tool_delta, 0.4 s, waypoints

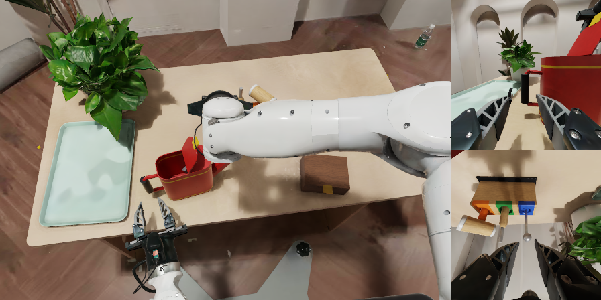R -17 595 484, -4 62 78, -100 -2 -3, 28. L -192 736 245, -29 0 96, 96 0 29, 41. Camera 817, 0 88 48, 100 0 0

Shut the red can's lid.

R522499438468523535501 L500500500500500500501
